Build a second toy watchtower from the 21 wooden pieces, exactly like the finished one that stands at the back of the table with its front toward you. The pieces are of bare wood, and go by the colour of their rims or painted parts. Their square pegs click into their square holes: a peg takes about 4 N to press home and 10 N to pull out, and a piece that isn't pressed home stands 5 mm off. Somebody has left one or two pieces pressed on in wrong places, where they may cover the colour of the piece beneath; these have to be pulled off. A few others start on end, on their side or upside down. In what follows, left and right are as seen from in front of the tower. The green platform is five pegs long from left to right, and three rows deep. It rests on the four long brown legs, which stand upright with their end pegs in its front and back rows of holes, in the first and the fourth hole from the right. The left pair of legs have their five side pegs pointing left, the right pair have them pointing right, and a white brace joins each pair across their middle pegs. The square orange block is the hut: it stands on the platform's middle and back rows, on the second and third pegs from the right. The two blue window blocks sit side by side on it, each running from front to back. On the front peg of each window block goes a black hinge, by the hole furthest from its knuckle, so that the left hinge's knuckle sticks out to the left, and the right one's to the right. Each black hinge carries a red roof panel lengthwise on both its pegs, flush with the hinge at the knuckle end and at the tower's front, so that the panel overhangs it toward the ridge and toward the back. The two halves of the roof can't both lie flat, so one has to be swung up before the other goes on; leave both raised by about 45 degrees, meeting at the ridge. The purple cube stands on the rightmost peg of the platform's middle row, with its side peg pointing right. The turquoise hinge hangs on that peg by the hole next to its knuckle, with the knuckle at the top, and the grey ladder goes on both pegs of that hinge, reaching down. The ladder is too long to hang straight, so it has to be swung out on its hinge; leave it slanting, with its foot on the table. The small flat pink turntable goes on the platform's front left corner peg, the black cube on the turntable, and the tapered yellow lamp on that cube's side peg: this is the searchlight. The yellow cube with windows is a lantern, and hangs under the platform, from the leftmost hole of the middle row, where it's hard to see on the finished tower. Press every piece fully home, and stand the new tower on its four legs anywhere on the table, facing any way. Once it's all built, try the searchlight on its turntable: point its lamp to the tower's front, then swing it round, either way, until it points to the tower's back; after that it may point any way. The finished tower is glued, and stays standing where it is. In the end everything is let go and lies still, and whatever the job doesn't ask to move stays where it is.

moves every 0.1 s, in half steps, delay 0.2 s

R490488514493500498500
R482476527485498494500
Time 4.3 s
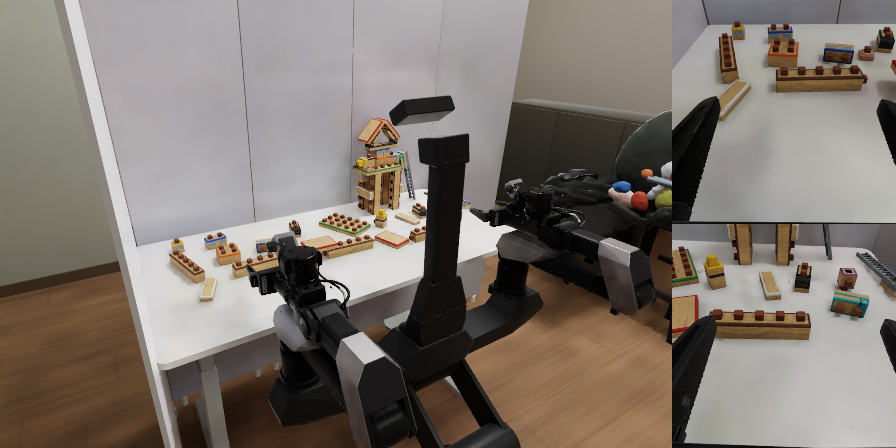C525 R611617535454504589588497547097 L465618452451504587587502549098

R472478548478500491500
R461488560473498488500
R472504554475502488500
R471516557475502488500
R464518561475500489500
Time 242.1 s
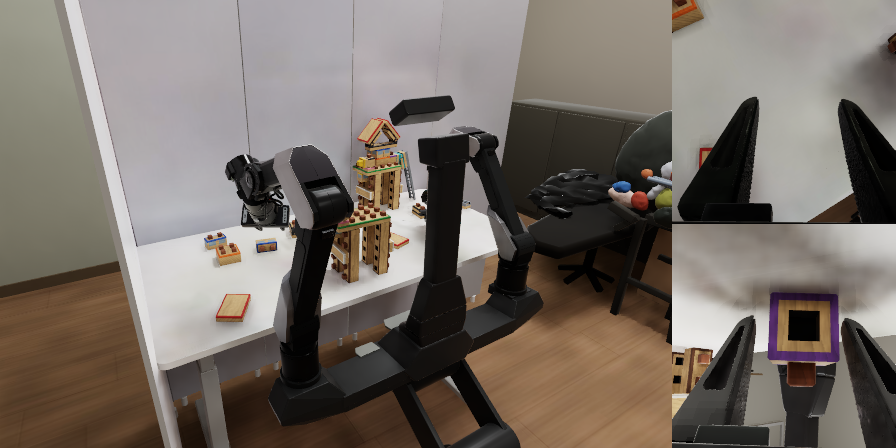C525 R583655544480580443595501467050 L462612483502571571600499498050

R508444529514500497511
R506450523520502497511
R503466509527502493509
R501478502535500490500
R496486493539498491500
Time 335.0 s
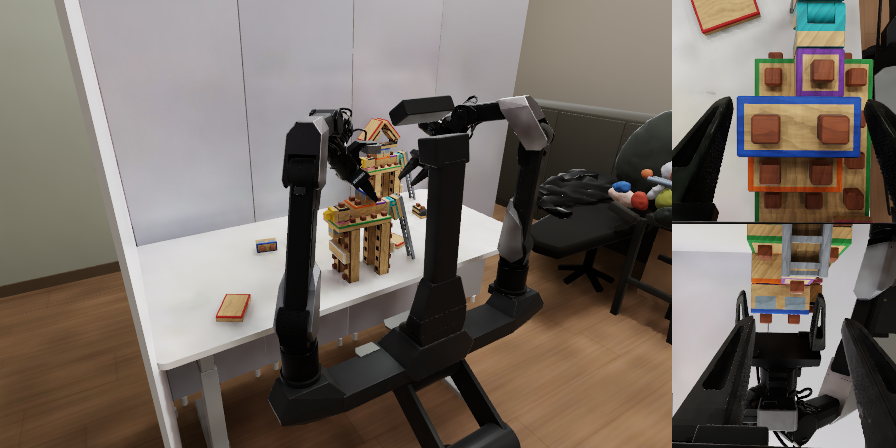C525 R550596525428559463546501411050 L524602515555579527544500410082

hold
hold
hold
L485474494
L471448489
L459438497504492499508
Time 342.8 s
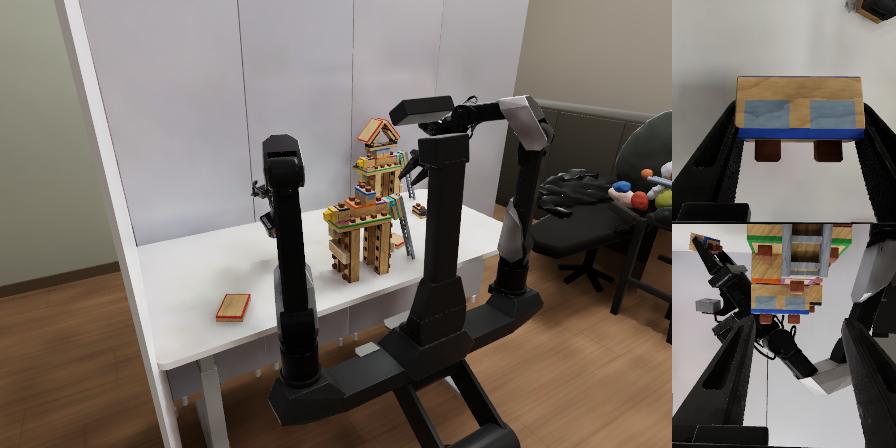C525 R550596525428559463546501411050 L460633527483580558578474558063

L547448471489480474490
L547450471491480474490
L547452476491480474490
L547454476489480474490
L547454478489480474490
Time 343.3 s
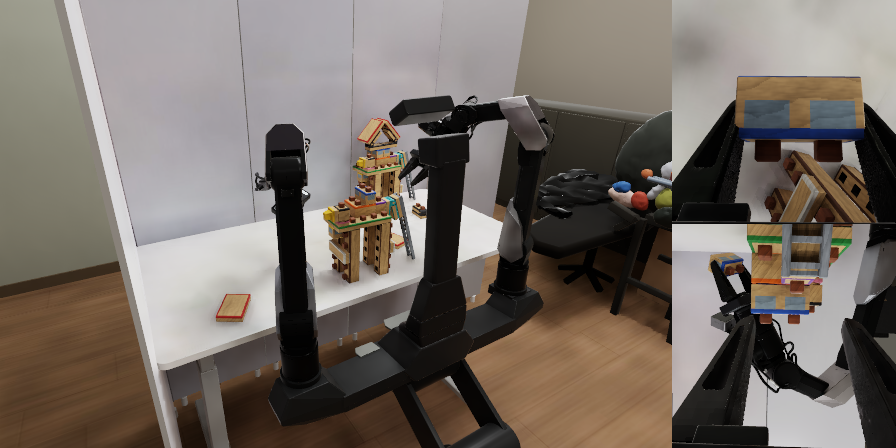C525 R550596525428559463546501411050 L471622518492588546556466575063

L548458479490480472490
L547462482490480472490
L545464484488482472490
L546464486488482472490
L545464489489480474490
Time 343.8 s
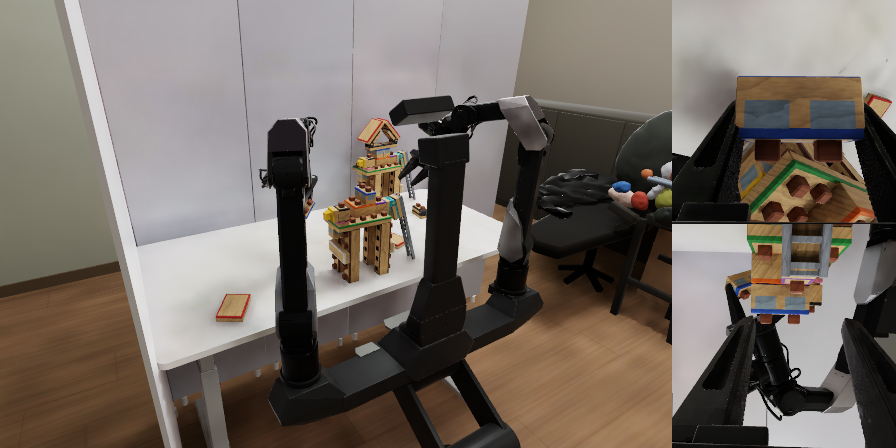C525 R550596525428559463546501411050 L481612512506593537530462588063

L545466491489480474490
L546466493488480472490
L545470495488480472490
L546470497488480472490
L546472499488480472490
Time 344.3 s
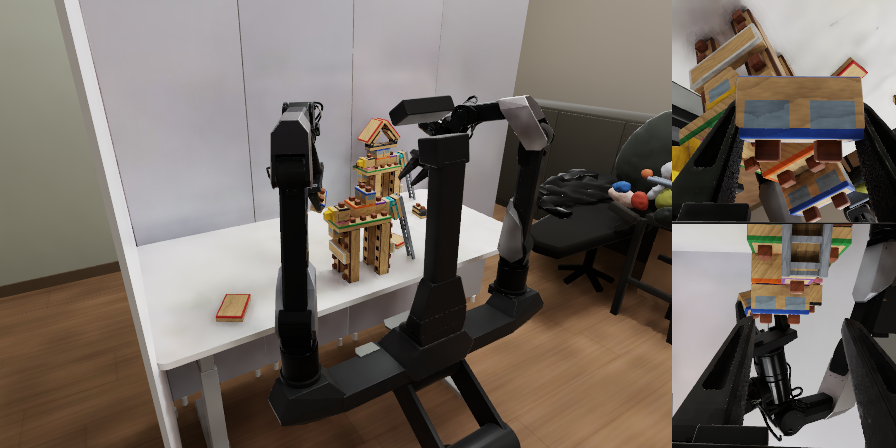C525 R550596525428559463546501411050 L492604510522593530502468595063

L544472500488480472490
L544474500488480472490
L545474502488480472490
L545474502489480474490
L541478503490482476490
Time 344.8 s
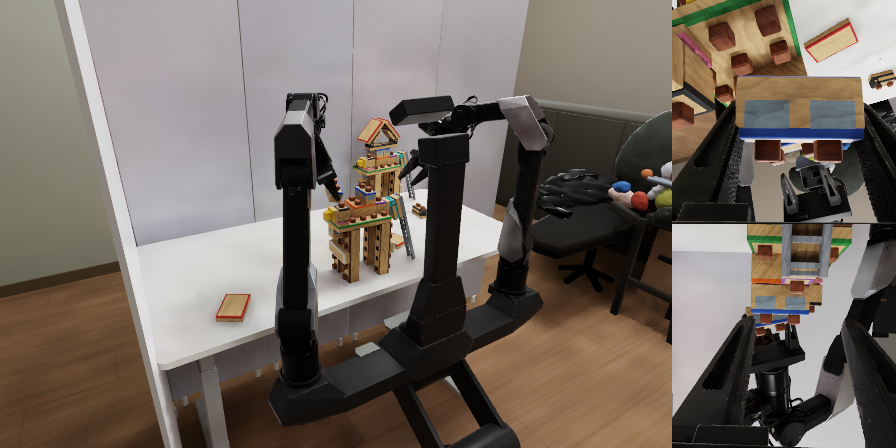C525 R550596525428559463546501411050 L502598510539588527476481595063

L528486501495490485490
L523494500495492487490
L525496500492490484490
L522500497494492487490
L513506495497496492490
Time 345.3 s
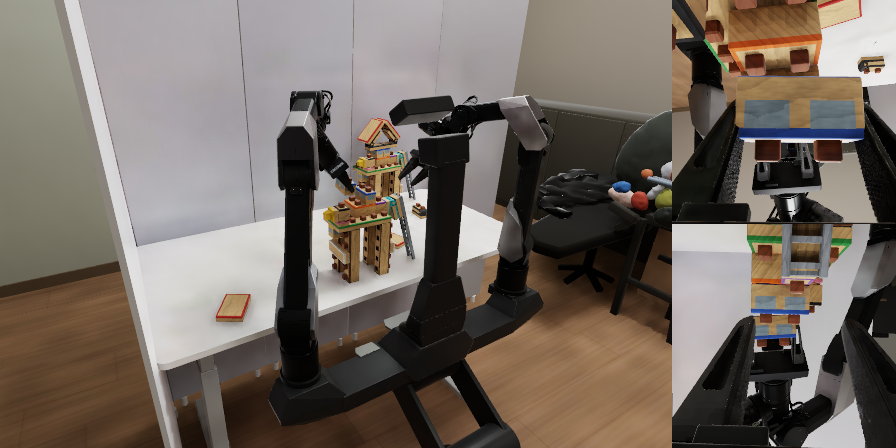C525 R550596525428559463546501411050 L510594511550582527460494592063

L511510494
L510514492497500497490
L511514494497500497490
L511514494496498495490
L507510496
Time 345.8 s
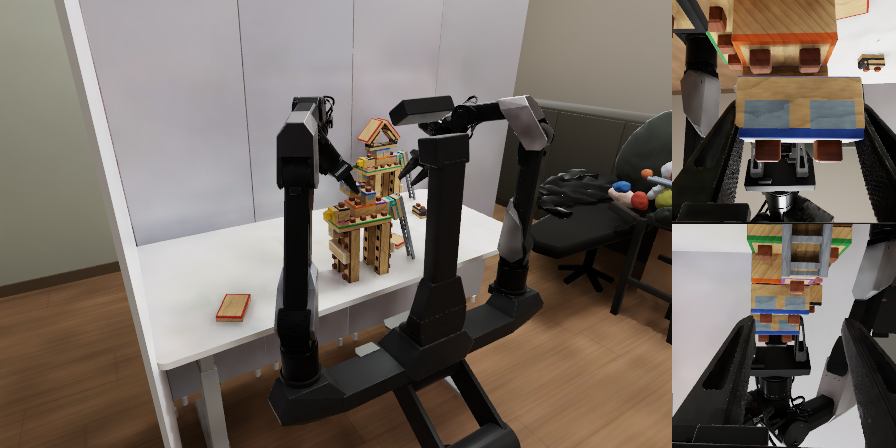C525 R550596525428559463546501411050 L513596511553580528457498590063

L504504494
L502500495
L502498495
L502498495
L502500495
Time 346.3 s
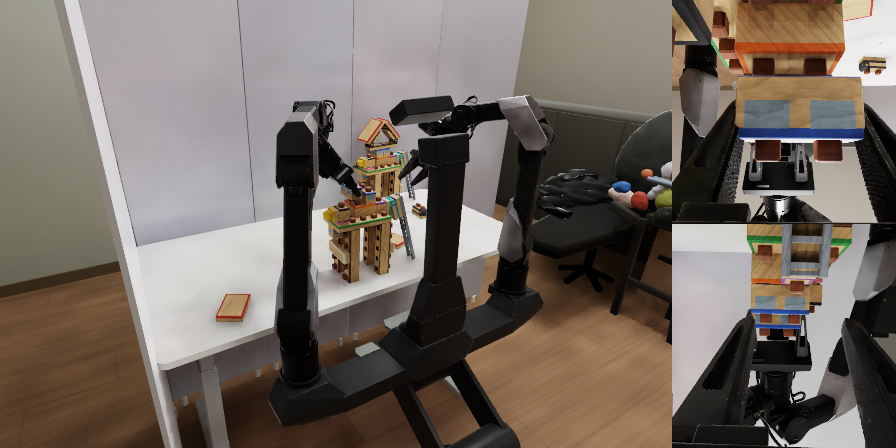C525 R550596525428559463546501411050 L513598511554579527455500590063

L503500497
hold
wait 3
L504504501
L511506501
L509506501
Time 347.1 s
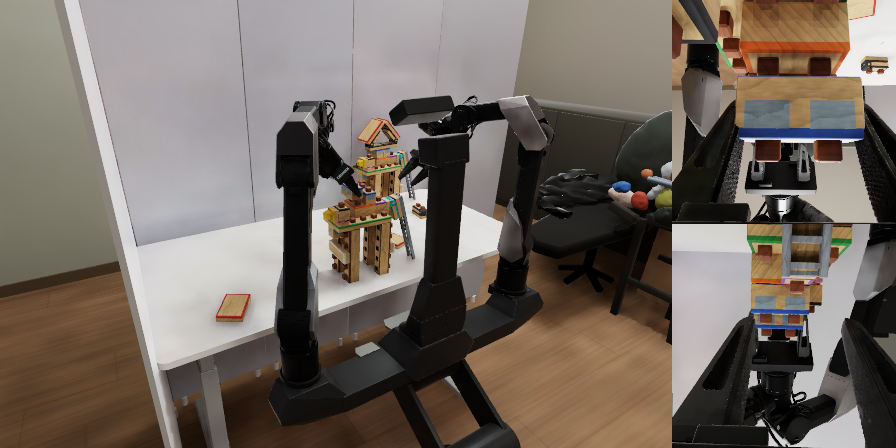C525 R550596525428559463546501411050 L514598511555579527456500590063

hold
hold
L498506501
L498510501
L497512499
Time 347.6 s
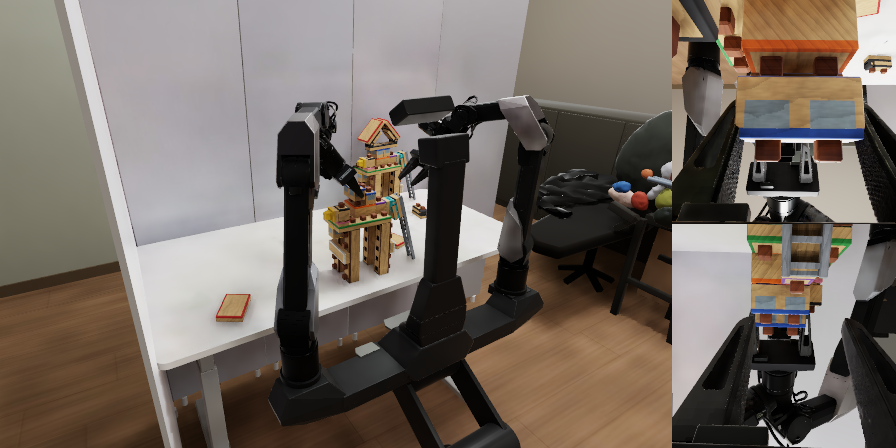C525 R550596525428559463546501411050 L515599511555579527456500590063

L497510499
L497506499
L497506499
L497504499
L497504499
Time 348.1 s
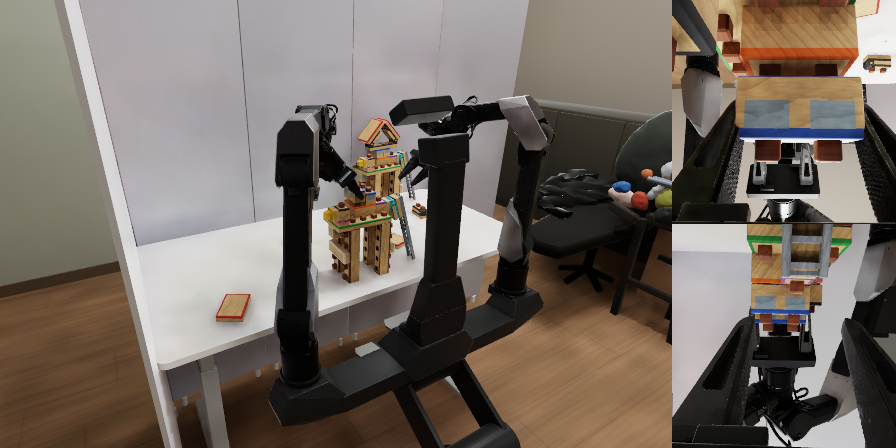C525 R550596525428559463546501411050 L515600511555578528456499590063

L498504501
L498504501
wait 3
L497504497
L494506494497500503490
L495506498
L496506506
L503506509
L508506510
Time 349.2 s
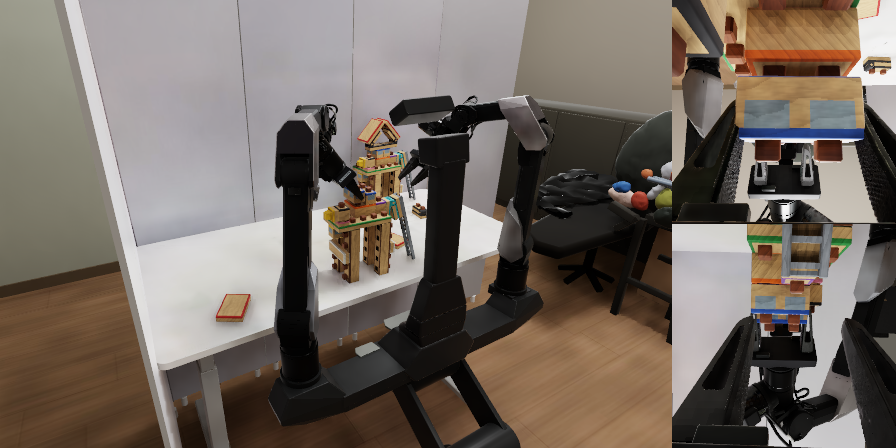C525 R550596525428559463546501411050 L515600510555579527456500590063

L507504502
L505504496
L500504494500500500490
L496504493
L495504498
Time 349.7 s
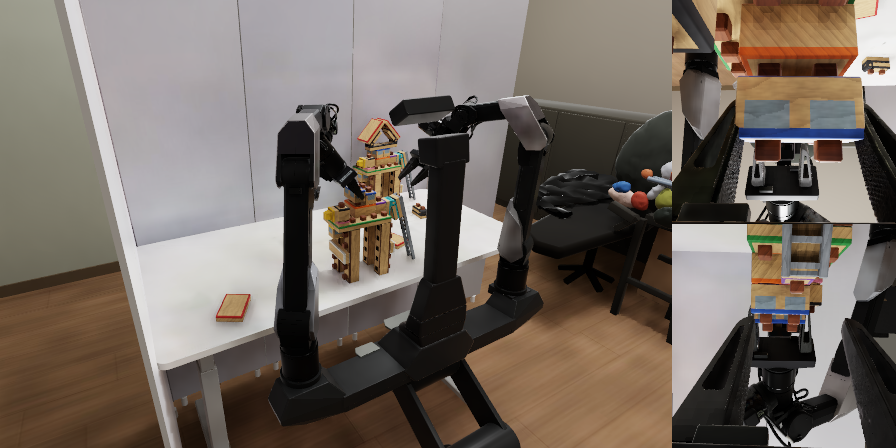C525 R550596525428559463546501411050 L516600511555579528456499590063

L498506501
hold
hold
hold
hold
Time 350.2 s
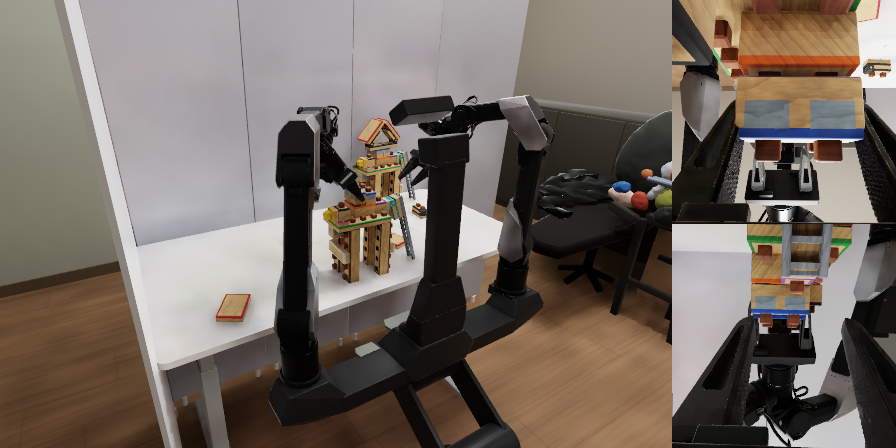C525 R550596525428559463546501411050 L516601511555579527456500590063

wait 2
L497508497496500501490
L494520496493498504490
L494526494491498505490
L493534492489498506490
L490542491486498509490
L487550487482498510490
L487554486479498512490
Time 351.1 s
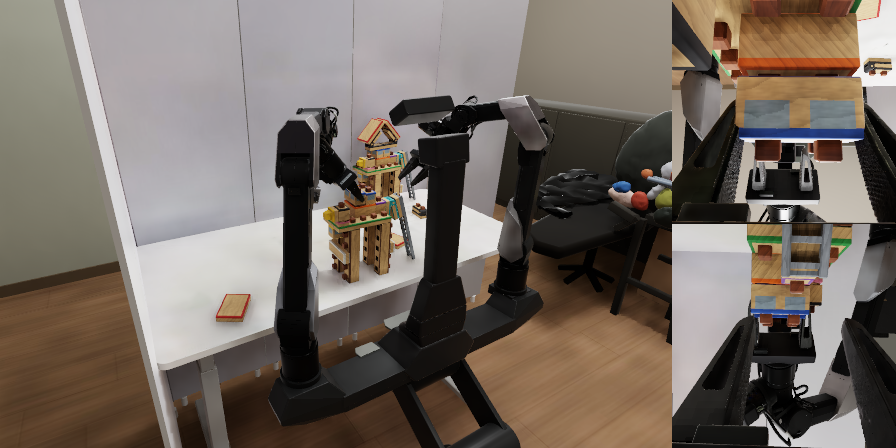C525 R550596525428559463546501411050 L516602511555579527456500590063

L486556484477498512490
L486554484479496512490
L487554486479496512490
L490538489484498508490
L494522494491500505490
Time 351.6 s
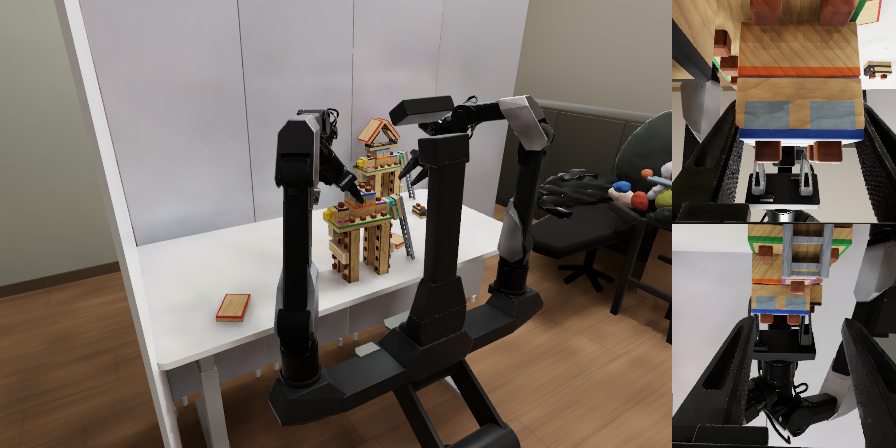C525 R550596525428559463546501411050 L516603511555579527456500590063

L499508498497500503490
L503494501502500499490
L501494502
L500494500
L502494499
L500496500
hold
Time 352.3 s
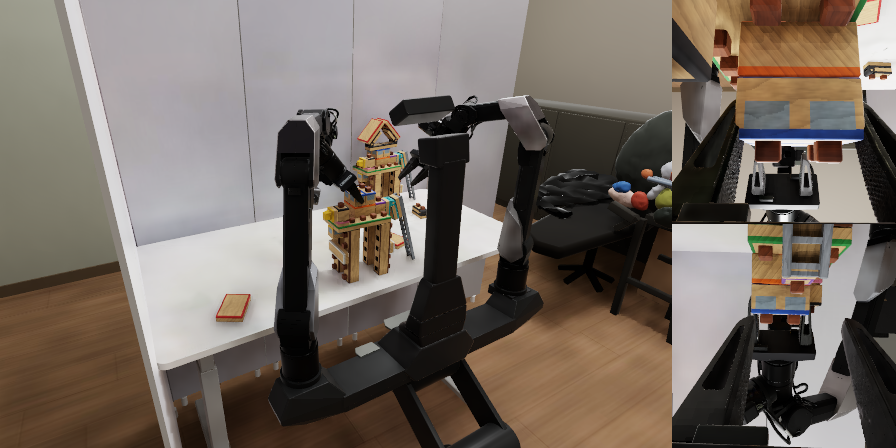C525 R550596525428559463546501411050 L516603511555579527456500590063

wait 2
L504500499
L506504498
L504504499500502500521
L502504499500502500521
L502502499500500500518
L503500503
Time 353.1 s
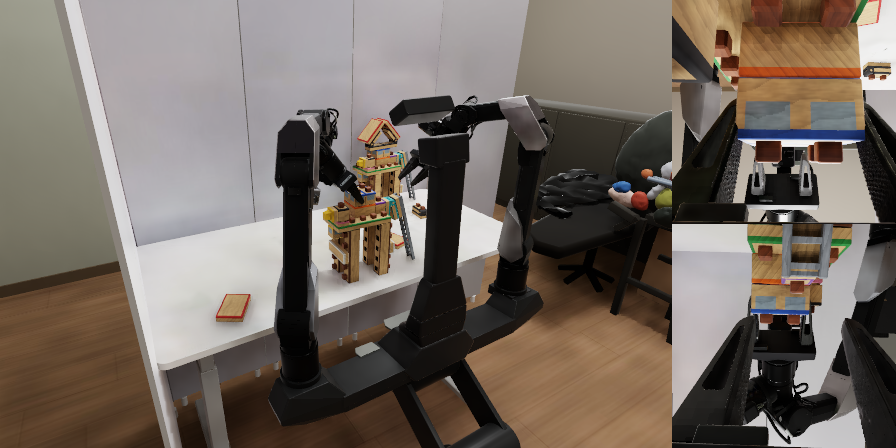C525 R550596525428559463546501411050 L515603511555580526456500590072

L503500503
L504500505
L503500503
hold
hold
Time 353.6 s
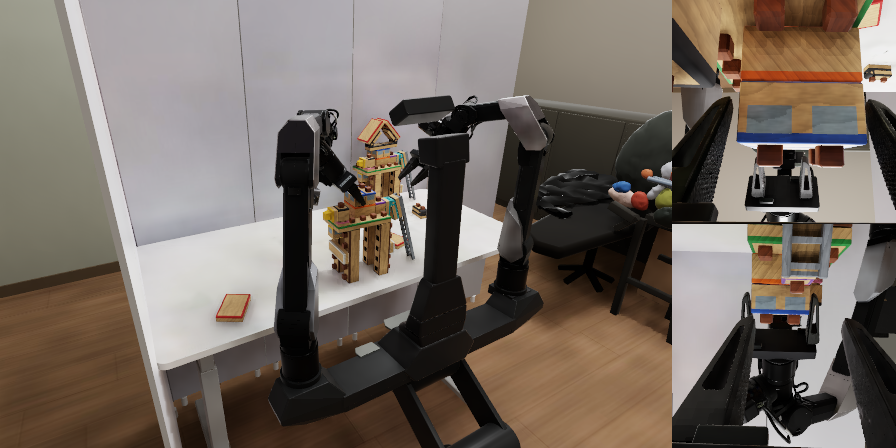C525 R550596525428559463546501411050 L515603511554580526456500590082

L489472493
L476446487501502502500
L470436491510506503494
L467446496515506506494
L471470501517510511483
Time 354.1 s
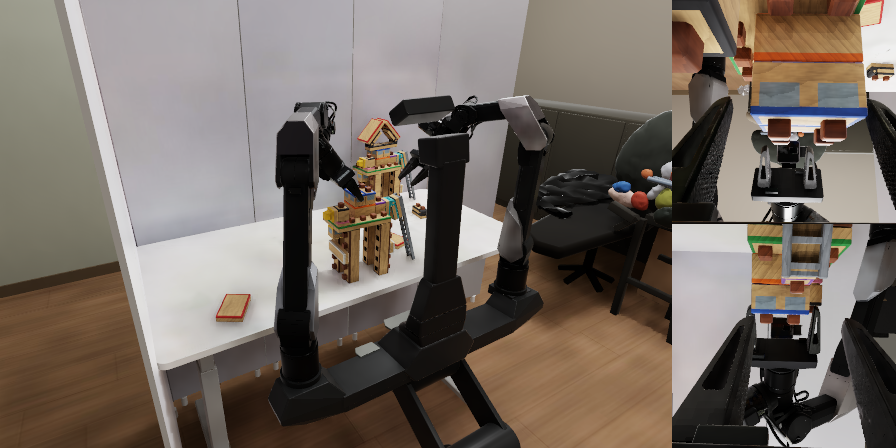C525 R550596525428559463546501411050 L513598508554580525458500591082

L474486505520514514486
L476500510521518518492
L475508515524518519500
L476516523524518519500
L476522527522518522500
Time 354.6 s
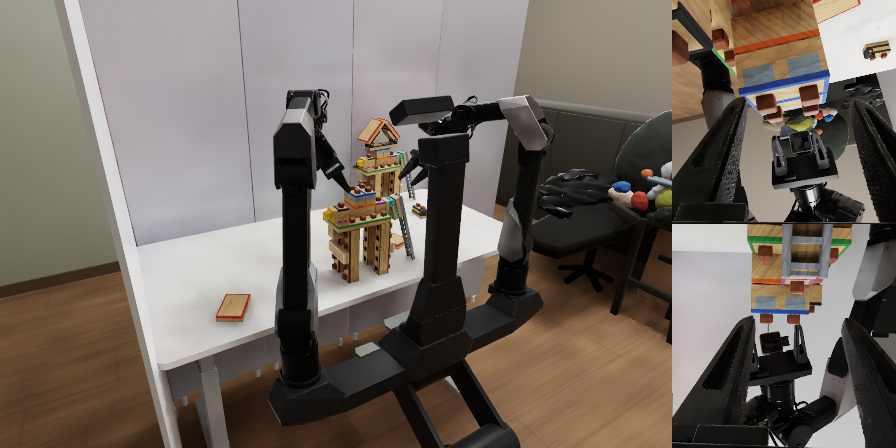C525 R550596525428559463546501411050 L507593509548582532472480594065

L475528538520520523500
L475532544520520523500
L474536549519518523500
L474540549517518524500
L473540551517518524500
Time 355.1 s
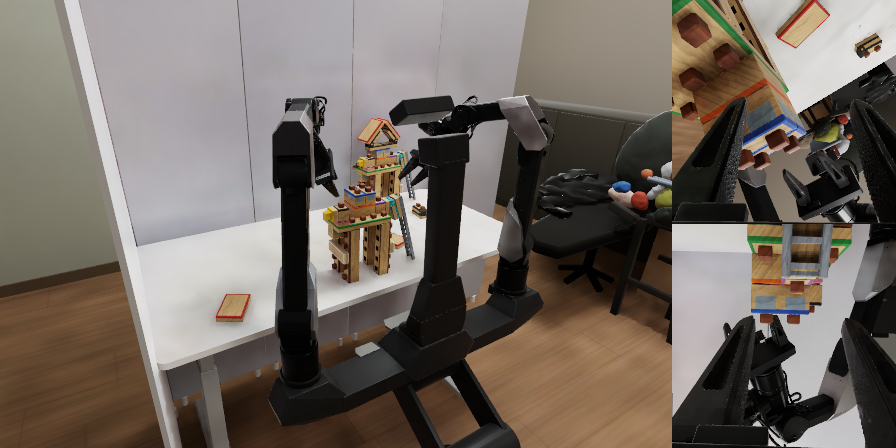C525 R550596525428559463546501411050 L502598518539582542495457590065

L473540551517518526500
L473542550515520526500
L473542550515520526500
L469542551515518526500
L470542548513518527500
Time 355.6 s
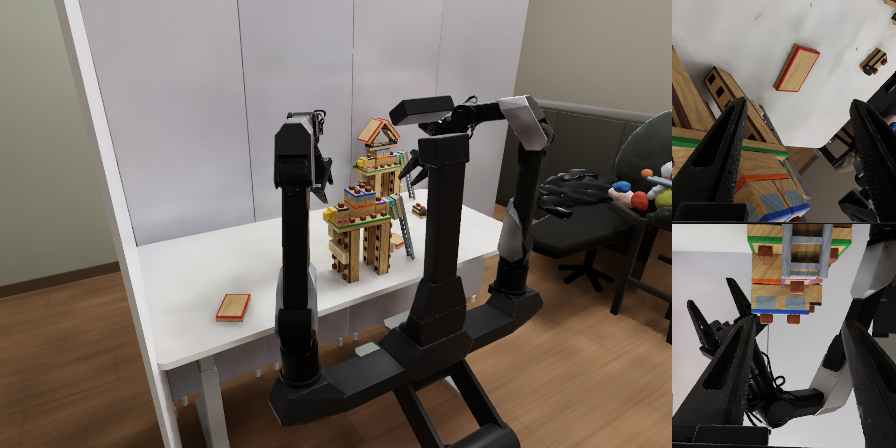C525 R550596525428559463546501411050 L496607531528582549523444580065

L470544548512518528500
L470544548512518528500
L467546547512518528500
L467544547512518528500
L467546545510518530500
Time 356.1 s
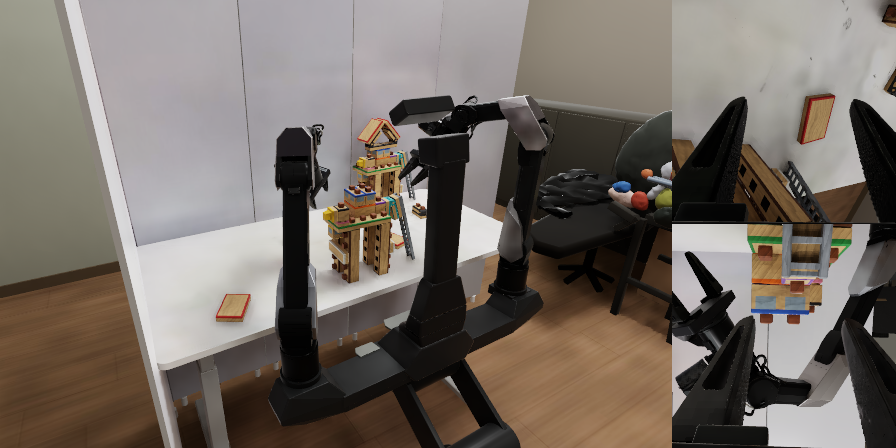C525 R550596525428559463546501411050 L489616543517581556551444566065

L467546545508518531500
L466546543506516530500
L467546545508516531500
L465544546508516531500
L466544541507516532500
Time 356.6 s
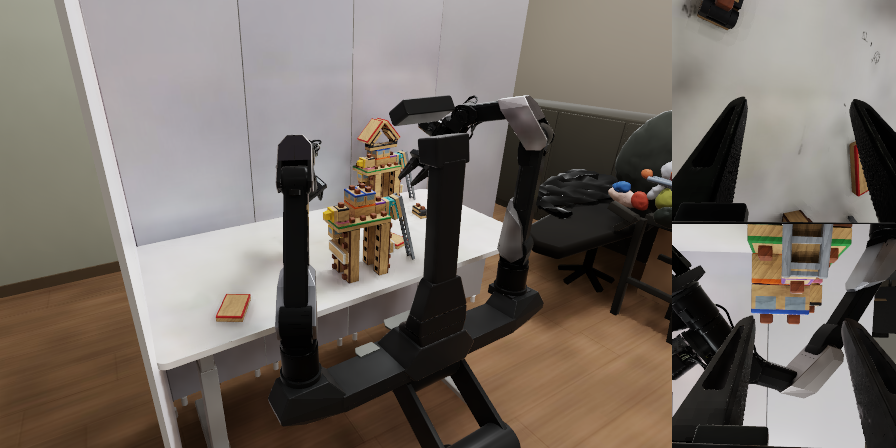C525 R550596525428559463546501411050 L482626554505579562575456550065

L465548539505516532500
L465546539505516532500
L476532523500508519500
L479528520499506517500
L479524524503510520500
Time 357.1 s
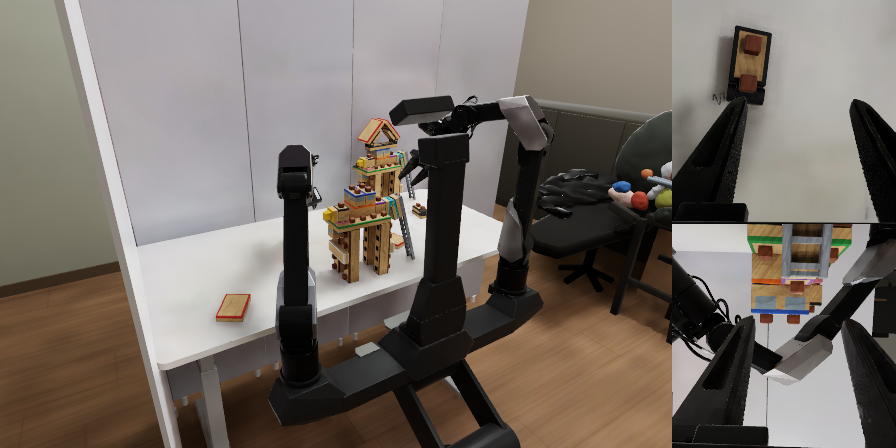C525 R550596525428559463546501411050 L474636564494575566590476535065

L477520527505508520500
L482516515502504512500
L485514511501504510500
L486510513501504510500
L485510511501504510500
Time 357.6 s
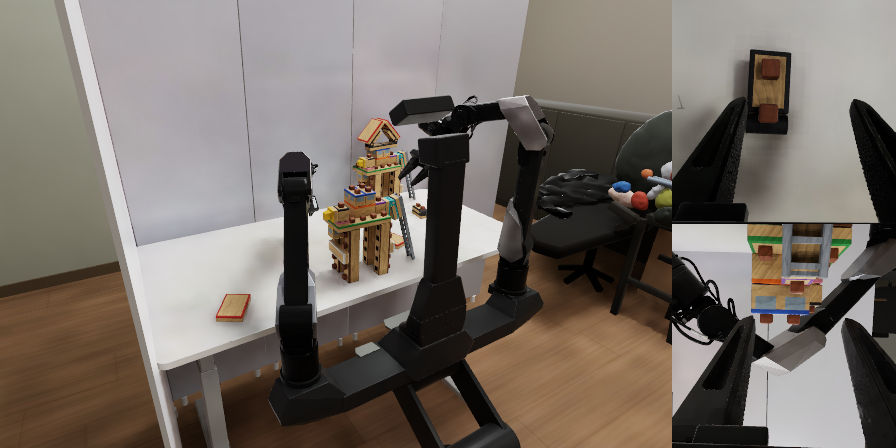C525 R550596525428559463546501411050 L471641568488573567595489529065

L485510511501504510500
L487510511501502508500
L487512511501502508500
L487510511501504508500
L490504508500502506500
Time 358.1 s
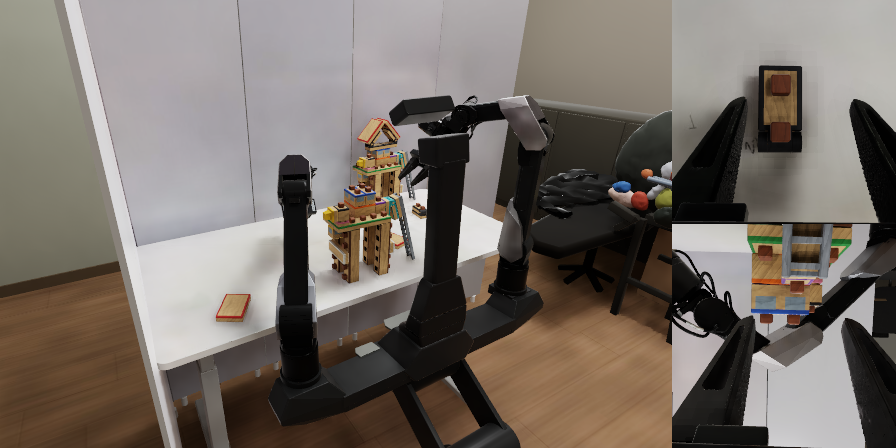C525 R550596525428559463546501411050 L469643571485572568597496525065

L491500505
L495496504
L496498501
L496498501
hold
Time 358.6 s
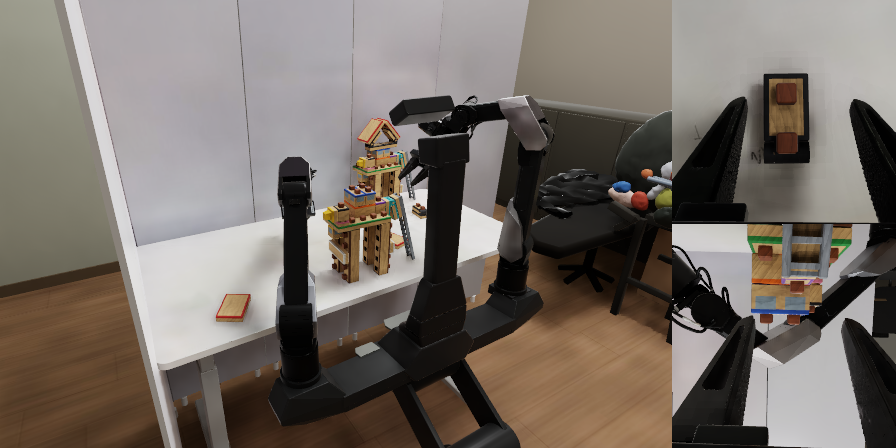C525 R550596525428559463546501411050 L467644572483571569597500524065

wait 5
L495514504
L490530508
L491540511
L495542510
L499532509
L497518510
L498506507502500499460
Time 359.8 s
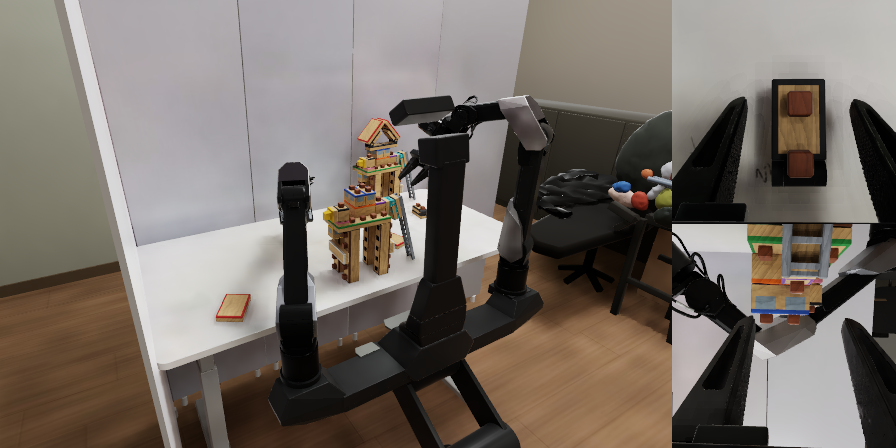C525 R550596525428559463546501411050 L465651574482571568597501525065

L499500504502498499460
L503500501502500499460
L503500501500500500467
L503500501500500500470
L504500499500500500470
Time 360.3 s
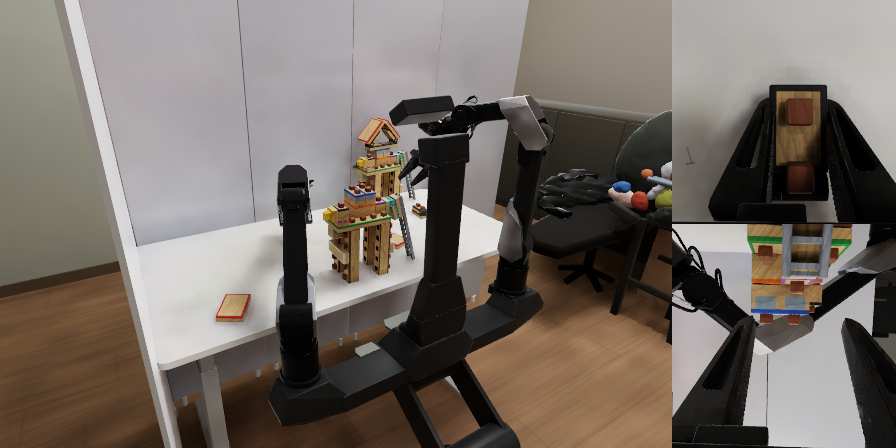C525 R550596525428559463546501411050 L465652575482570569597500525031

L504500499500500500470
L507468496500504500490
L511438490499506498490
L528416469502518499490
L540402457506530500490
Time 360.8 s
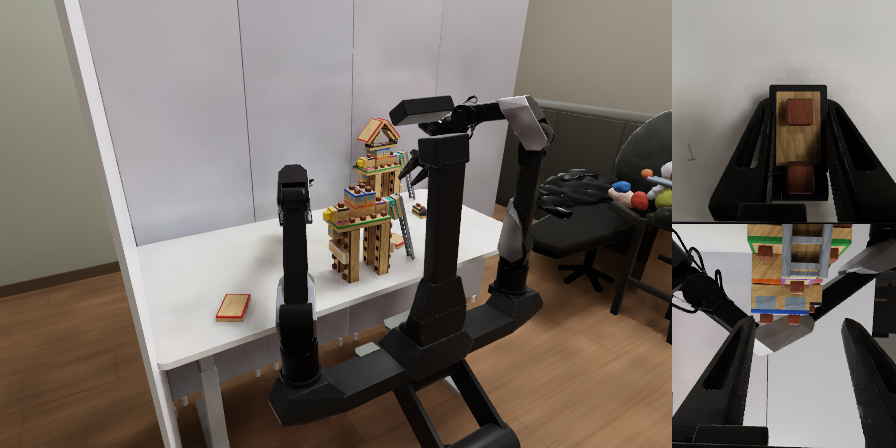C525 R550596525428559463546501411050 L465652574483572567597501524031

L550410436502536499490
L555418431500538500490
L556422430500538500490
L556420430502538499490
L555422431502536499490
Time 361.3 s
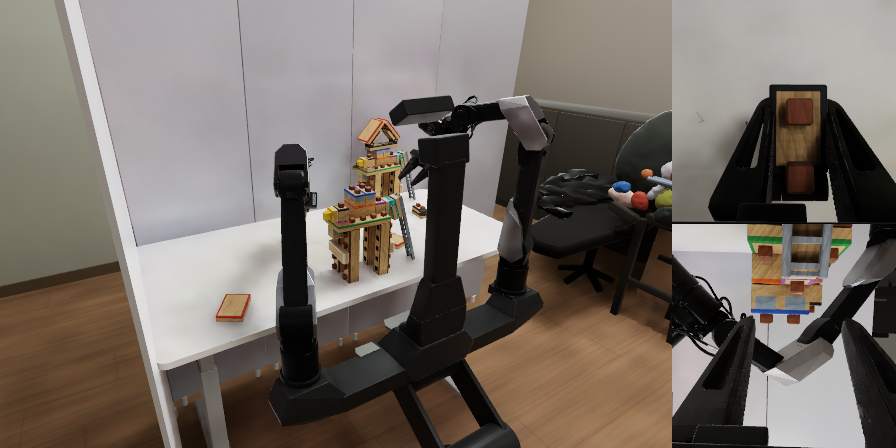C525 R550596525428559463546501411050 L475631562502571570600500497031

L555422431500536500490
L555422431500538500490
L555422433502538499490
L554418435504538499490
L556420434504538499490
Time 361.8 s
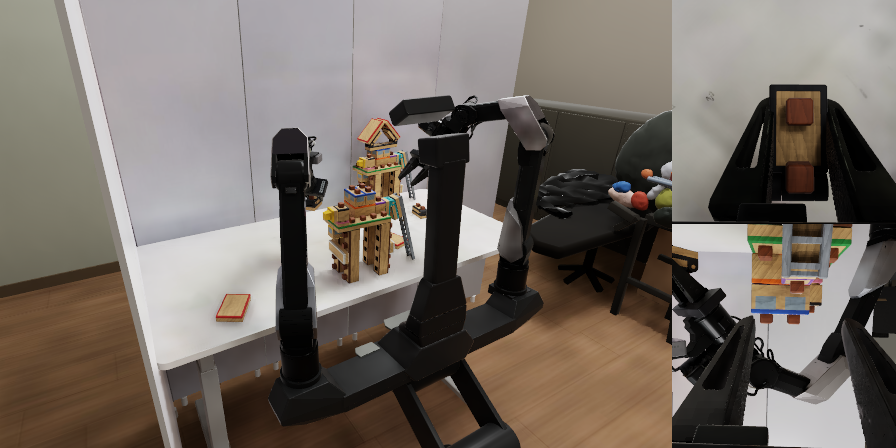C525 R550596525428559463546501411050 L488615545525572565594499465031

L554420435504538501490
L553422433503538501490
L553424433502538499490
L556424434504538499490
L551436440504536499490
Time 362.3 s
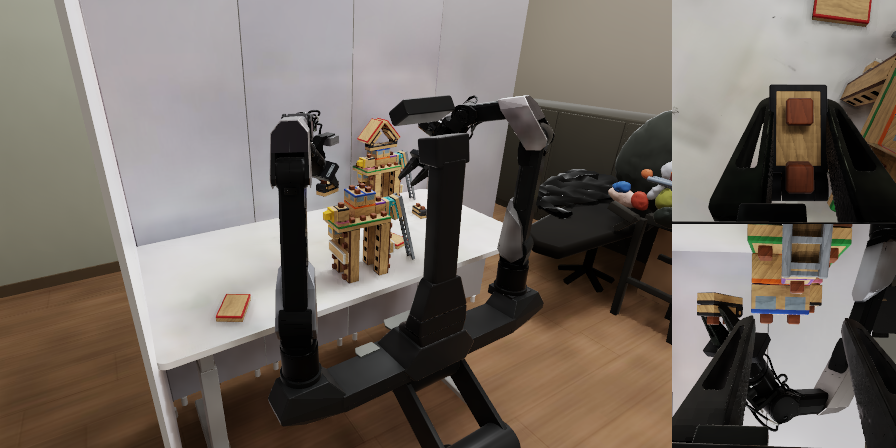C525 R550596525428559463546501411050 L500598529545572553577499436031

L547448446504532499490
L534462459502524499490
L532476464502522499490
L531486466502522499490
L529490467500520500490
